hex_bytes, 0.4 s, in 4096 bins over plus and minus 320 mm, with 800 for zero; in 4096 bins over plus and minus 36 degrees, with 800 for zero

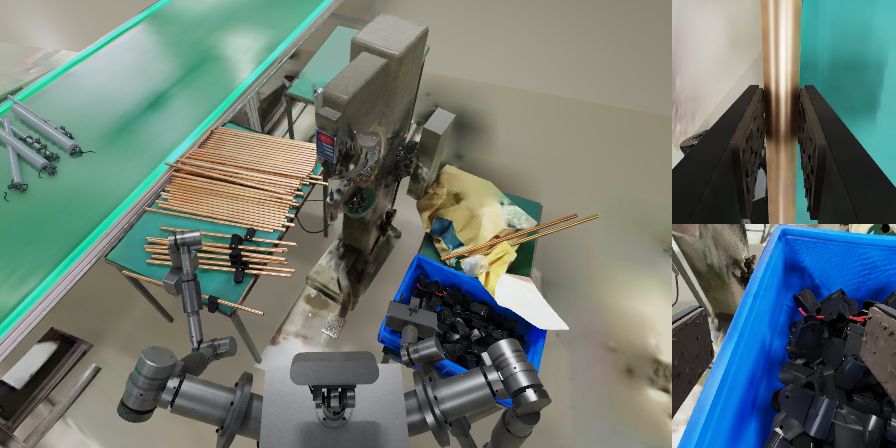R 269 1191 522, 23 56 79, 96 0 -28, 68. L -550 1344 625, -11 99 -12, 28 15 95, 15. Camera 1389, 1 82 57, 100 -1 0

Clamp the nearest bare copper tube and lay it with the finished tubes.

7E188F7FB7FE7327F41337FD88A827800800800FFF
